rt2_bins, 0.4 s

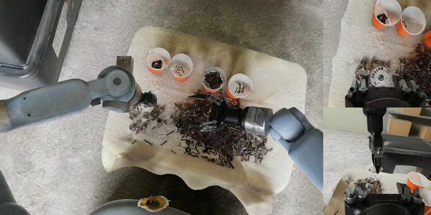R 458 -5 154, 6 90 -43, 99 0 14, 70. L 452 124 109, 16 -17 -97, 18 -96 20, 51. Camera 132 -10 1302, 26 7 -96, 25 -97 0

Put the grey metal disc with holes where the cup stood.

0 127 163 115 130 127 132 82 131 108 135 125 123 101 157
